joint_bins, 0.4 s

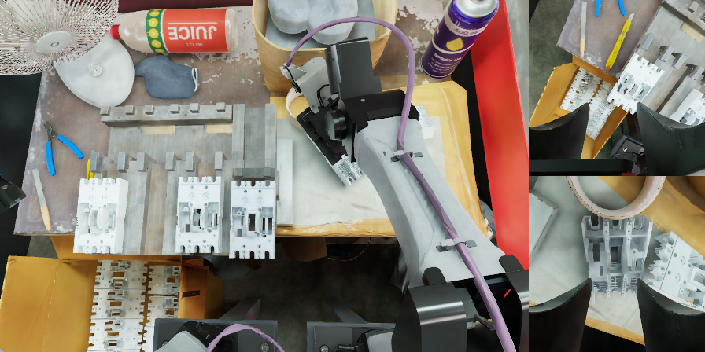R joints 10 100 70 -39 -2 -28, 364 -86 75, 35 10 -93, 59 -79 13, 51. L joints 54 90 99 -71 12 20, 218 398 257, 44 25 -86, 51 -86 1, 56. Camera 144 8 706, 23 7 -97, 1 -100 -7

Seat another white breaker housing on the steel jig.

128 133 125 136 128 128 145 128 128 128 128 128 128 164
